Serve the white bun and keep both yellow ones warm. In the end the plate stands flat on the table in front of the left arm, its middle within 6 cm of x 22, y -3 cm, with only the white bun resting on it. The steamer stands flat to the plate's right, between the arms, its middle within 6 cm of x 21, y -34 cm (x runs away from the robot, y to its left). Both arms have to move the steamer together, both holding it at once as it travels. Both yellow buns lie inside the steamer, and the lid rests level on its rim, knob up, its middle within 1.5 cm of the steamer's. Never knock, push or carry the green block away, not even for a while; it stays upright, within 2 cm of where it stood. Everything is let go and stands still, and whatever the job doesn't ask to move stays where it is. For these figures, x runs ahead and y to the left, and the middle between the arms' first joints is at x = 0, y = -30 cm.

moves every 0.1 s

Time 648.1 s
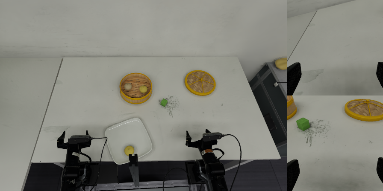C558 R575717331493541591600498509100 L417714328479536591596526512100

L502505499496500496495
L505509498492499492495
L509514496485498486489
L514514495481498481491
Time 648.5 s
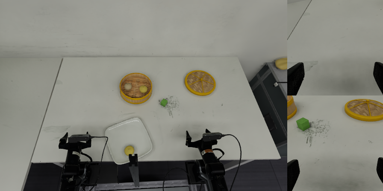C558 R575717331493541591600498509100 L418718327482548586598519511089

L518512493478497479486
L521511491477497478490
L525511489477496477486
L527512488477496477490
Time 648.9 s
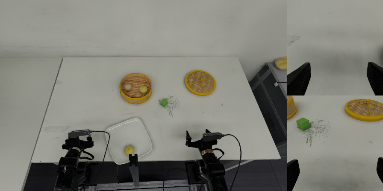C558 R575717331493541591600498509100 L424723324493572569599499512072

L530513487476496477486
L532514487476496477490
L535513487476496477486
L537513487476497477490
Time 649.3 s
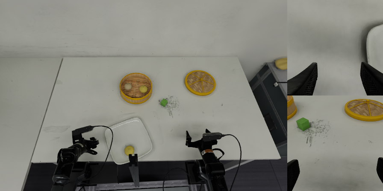C558 R575717331493541591600498509100 L434728319510588546596478520054

L538512488477497478486
L539512488478498478490
L534509491481498481490
L531507493483498483494
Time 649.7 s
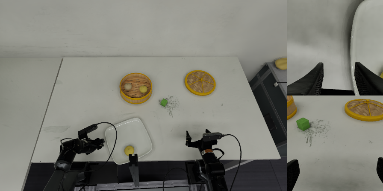C558 R575717331493541591600498509100 L446733314529592525588464531039

L524504496487499488494
L518502498491499491500
L511500500495500494500
L507498501498500497500
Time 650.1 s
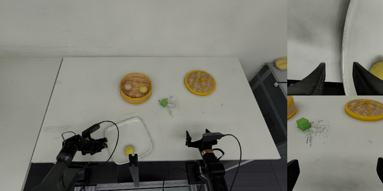C558 R575717331493541591600498509100 L451735313537591516584460537034

L504497502
L502497502
L502497502
L502498502
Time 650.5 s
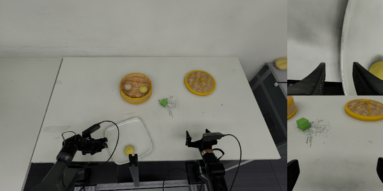C558 R575717331493541591600498509100 L451735313538591515584459536034

L502498501
L501499501
hold
hold
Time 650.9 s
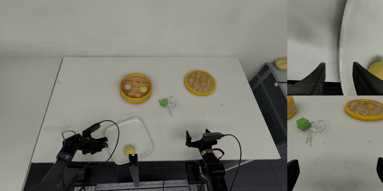C558 R575717331493541591600498509100 L451734314538591515583459537034

hold
hold
L501502501
L503505501
L504507501
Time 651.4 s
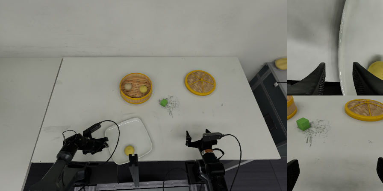C558 R575717331493541591600498509100 L452735314539591515584459536034

L504509502
L503511501
L503512500
L503512499
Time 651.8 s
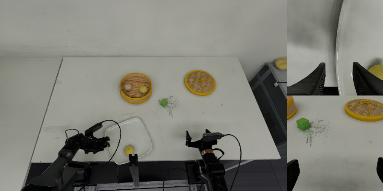C558 R575717331493541591600498509100 L454737315539591515583458536034

L503512499
L502512499
L502512499
L502512499
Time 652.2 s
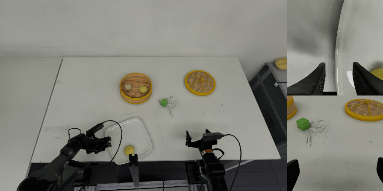C558 R575717331493541591600498509100 L455739316539591515583458538034

L502512498
L502511498
L501510498
L500509498
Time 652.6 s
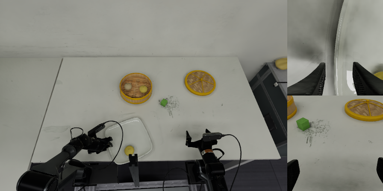C558 R575717331493541591600498509100 L456742316539591515583458538034

L500509498
L500509497
L500509497
L500509497
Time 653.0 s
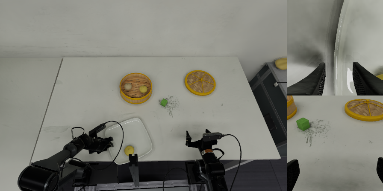C558 R575717331493541591600498509100 L457743317539591516582458538034

L500510497
L500509497
L500509497
L500509497
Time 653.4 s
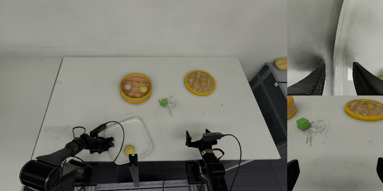C558 R575717331493541591600498509100 L458745317540590516582457538034

L500509497
L500500500500500500500
L500500500
hold
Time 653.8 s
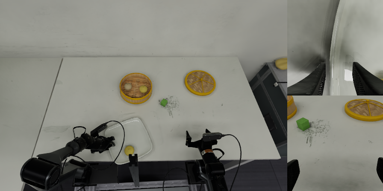C558 R575717331493541591600498509100 L459745318540590517582457538034

hold
L499501499501501500466
L499501499501501500466
L499501499501501500481
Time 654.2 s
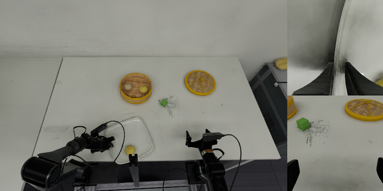C558 R575717331493541591600498509100 L459746318540590516582457537014

L499501498500500500486
L499501498499500500487
L499501498499499500487
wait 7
L494494500
L488488502
